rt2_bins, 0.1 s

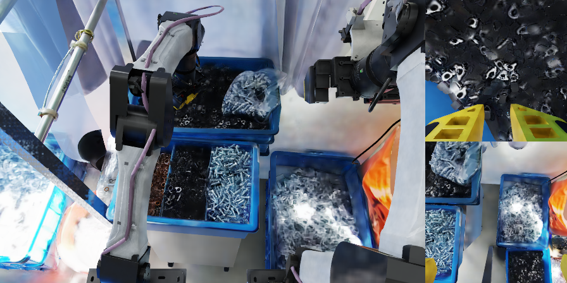R 272 -219 324, 48 -2 -88, 0 -100 2, 94. L 462 93 77, 0 10 -99, 73 -68 -7, 22. Camera -87 9 710, 55 0 -83, 0 -100 0

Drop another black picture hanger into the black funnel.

0 128 128 128 128 128 128 0 129 126 123 128 128 128 199
